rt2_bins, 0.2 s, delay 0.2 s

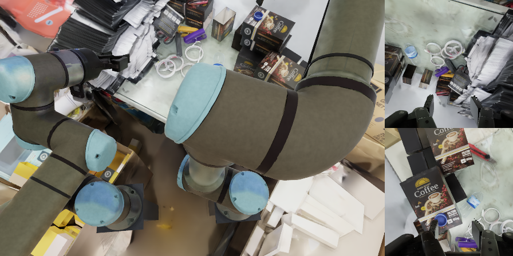R 540 -309 391, 13 0 -99, -48 88 -6, 51. L 390 140 338, 67 -39 -63, 39 91 -16, 55. Camera -61 -37 865, 38 -4 -93, -7 -100 1

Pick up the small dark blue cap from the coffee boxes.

0 133 127 119 129 133 135 109 131 99 112 118 104 112 96
